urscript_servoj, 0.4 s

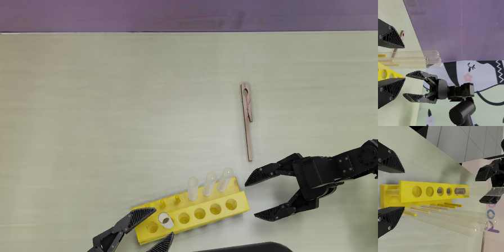R joints 7 -56 23 -112 -9 0 66, 251 -118 102, -19 76 -62, 97 24 0, 56. L joints 49 21 -5 -111 7 -33 -39, 201 63 162, 58 -82 -3, -82 -58 0, 51. Camera 131 15 1073, 27 -1 -96, -4 -100 0
servoj([0.1141, -0.9767, 0.4090, -1.9632, -0.1565, -0.0082, 1.1502]) # right
rq_move(122) # right
servoj([0.8592, 0.3667, -0.0932, -1.9415, 0.1192, -0.5689, -0.6862]) # left
rq_move(135) # left

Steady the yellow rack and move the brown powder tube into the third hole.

servoj([0.1027, -0.9490, 0.4345, -1.9576, -0.1314, 0.0060, 1.1428]) # right
rq_move(123) # right
servoj([0.8348, 0.3734, -0.1200, -1.9510, 0.1028, -0.5355, -0.6619]) # left
rq_move(162) # left
